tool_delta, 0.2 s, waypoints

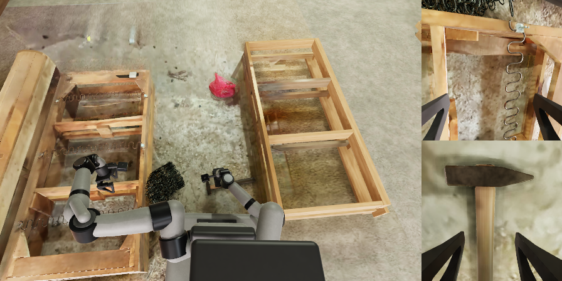R 60 1377 508, -11 99 -1, -19 -1 98, 54. L -451 1101 393, 23 92 -32, 14 -35 -93, 89. Camera 1448, 1 87 50, 100 -1 0

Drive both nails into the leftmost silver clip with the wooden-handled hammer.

R500498509501500501502 L500500500500501500500
